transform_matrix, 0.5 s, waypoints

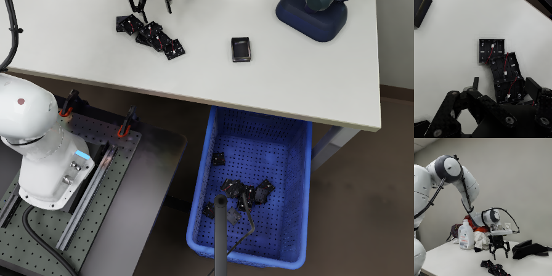R 494 -113 95, -26 -27 -93, -71 70 -1, 78. Camera -152 -481 831, 37 12 -92, 30 -95 0
matrix: -0.655 -0.710 -0.260 0.494 -0.655 0.704 -0.273 -0.113 0.377 -0.009 -0.926 0.095; gripper: 0.078

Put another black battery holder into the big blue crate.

matrix: -0.512 -0.825 -0.238 0.500 -0.750 0.565 -0.344 -0.062 0.419 0.002 -0.908 0.095
